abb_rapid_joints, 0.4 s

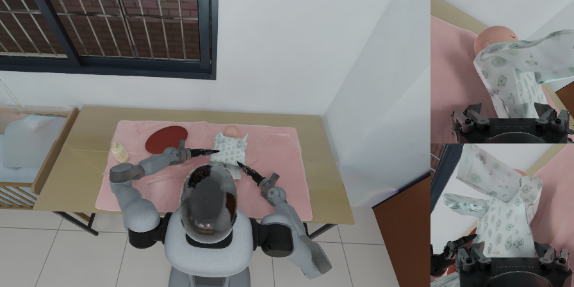R joints -74 52 11 94 79 -17 -15, 510 -155 74, 75 61 -25, 21 -58 -79, 80. L joints 15 -52 59 -61 -104 12 34, 603 8 60, 39 -87 -32, -48 -48 73, 87. Camera -190 -15 1308, 56 2 -83, 6 -100 2
T_ROB_R: MoveAbsJ [-73.7,51.6,11.4,94.0,79.4,-17.1,-15.0], vmax, fine, tool0;
T_ROB_R: g_MoveTo 79.7;
T_ROB_L: MoveAbsJ [14.6,-51.6,59.3,-60.9,-104.3,11.7,33.7], vmax, fine, tool0;
T_ROB_L: g_MoveTo 86.8;

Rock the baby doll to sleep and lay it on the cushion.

T_ROB_R: MoveAbsJ [-73.6,51.7,11.4,94.0,79.4,-17.2,-15.0], vmax, fine, tool0;
T_ROB_R: g_MoveTo 79.4;
T_ROB_L: MoveAbsJ [14.6,-51.5,59.3,-60.9,-104.3,11.8,33.5], vmax, fine, tool0;
T_ROB_L: g_MoveTo 87.9;
